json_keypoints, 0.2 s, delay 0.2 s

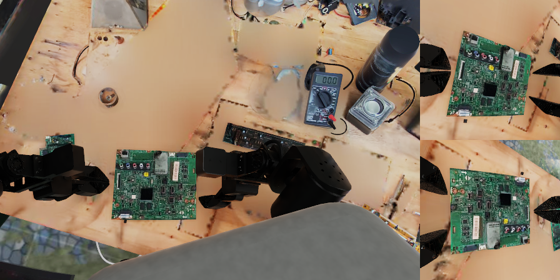R 318 27 11, 4 55 -84, 100 -5 1, 56. L 327 239 22, 6 -53 -85, -99 -12 1, 0. Camera 149 16 964, 27 -1 -96, -3 -100 0
{"right": {"points": [314.1, -38.5, 112.0, 280.4, 28.9, 11.2, 356.5, 24.8, 11.8]}, "left": {"points": [319.7, 302.4, 123.8, 317.0, 237.8, 22.3, 336.8, 240.2, 22.2]}}

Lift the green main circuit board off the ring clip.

{"right": {"points": [314.6, -20.8, 112.0, 281.0, 46.8, 11.3, 356.6, 42.9, 12.0]}, "left": {"points": [319.5, 285.8, 122.5, 316.5, 221.0, 21.1, 336.3, 223.5, 20.9]}}
